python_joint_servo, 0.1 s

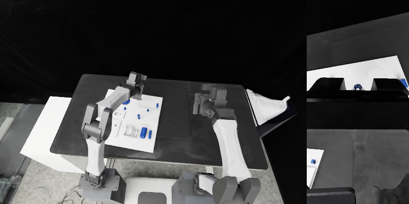R joints -1 72 70 -42 -1 0, 332 -250 207, 72 1 -69, 1 -100 -1, 72. L joints -17 118 92 -25 0 1, 486 98 70, 60 -19 -78, -31 -95 -1, 12. Camera -118 -5 913, 56 1 -83, 5 -100 3
right.servo_j([-0.010, 1.263, 1.222, -0.727, -0.016, -0.006])
right.gripper.move(0.072)
left.servo_j([-0.303, 2.055, 1.609, -0.442, 0.003, 0.011])
left.gripper.move(0.012)

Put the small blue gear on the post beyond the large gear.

left.servo_j([-0.220, 2.081, 1.716, -0.554, -0.001, 0.009])
left.gripper.move(0.000)
